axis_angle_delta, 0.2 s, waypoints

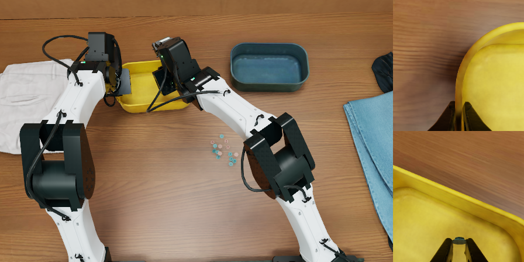R 519 103 72, 57 38 -73, 48 -87 -7, 10. L 491 242 51, 38 3 -92, 7 -100 0, 4. Camera 31 29 905, 35 -1 -94, -3 -100 0

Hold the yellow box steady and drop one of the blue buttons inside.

right position: -0.1 0.0 -0.4; rotation: -0.75 0.39 -0.53 0.4; gripper: 0.5
left position: 0.0 0.0 0.0; rotation: 0.94 -0.29 0.16 0.4; gripper: 0.0
